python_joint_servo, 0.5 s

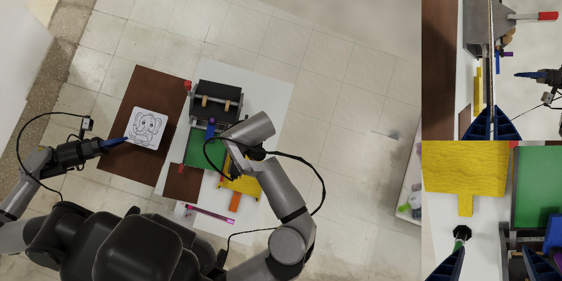R joints -121 -58 94 -86 66 -80 -50, 437 -124 174, 8 2 -100, -20 98 0, 60. L joints 31 51 9 -108 -25 -55 -66, 298 250 82, 64 -77 -1, 1 0 100, 3. Camera 228 -119 1245, 16 8 -98, 41 -91 0
right.servo_j([-2.108, -1.017, 1.637, -1.503, 1.145, -1.397, -0.865])
right.gripper.move(0.060)
left.servo_j([0.542, 0.898, 0.164, -1.884, -0.434, -0.952, -1.145])
left.gripper.move(0.003)

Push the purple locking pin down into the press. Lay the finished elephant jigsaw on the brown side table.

left.servo_j([0.363, 0.955, 0.161, -1.527, -0.391, -1.177, -1.141])
left.gripper.move(0.001)
